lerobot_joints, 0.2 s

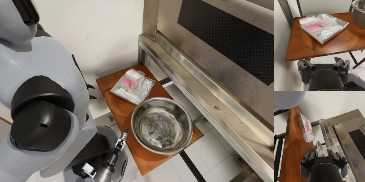R joints -131 70 46 119 -72 43 27, 203 -174 140, 78 62 -7, 24 -19 95, 40. L joints 147 -70 -30 -138 -9 7 -10, 144 206 45, 70 -11 -71, -15 -99 1, 90. Camera 121 -424 807, 30 53 -79, 88 -48 1
{"right_j1.pos": -130.7, "right_j2.pos": 69.5, "right_j3.pos": 46.0, "right_j4.pos": 119.2, "right_j5.pos": -72.3, "right_j6.pos": 43.2, "right_j7.pos": 27.3, "right_grip.pos": 45, "left_j1.pos": 147.0, "left_j2.pos": -69.7, "left_j3.pos": -30.0, "left_j4.pos": -138.4, "left_j5.pos": -9.0, "left_j6.pos": 6.7, "left_j7.pos": -10.1, "left_grip.pos": 100}

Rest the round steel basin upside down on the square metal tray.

{"right_j1.pos": -128.9, "right_j2.pos": 70.4, "right_j3.pos": 44.1, "right_j4.pos": 117.1, "right_j5.pos": -81.0, "right_j6.pos": 40.5, "right_j7.pos": 33.5, "right_grip.pos": 44, "left_j1.pos": 146.8, "left_j2.pos": -69.8, "left_j3.pos": -29.9, "left_j4.pos": -138.6, "left_j5.pos": -9.0, "left_j6.pos": 6.9, "left_j7.pos": -10.1, "left_grip.pos": 100}
